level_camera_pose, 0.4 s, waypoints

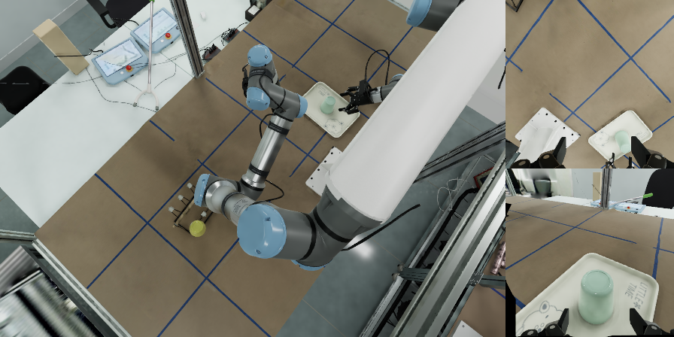R 467 1385 796, -78 61 13, 17 0 99, 88. L 100 1077 620, 26 97 2, -9 0 100, 88. Camera 1463, 0 96 29, 100 0 0
R617846449422561513517500599088 L525769405526597502491500600088

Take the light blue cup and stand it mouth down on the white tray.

R624840448422561513517500599088
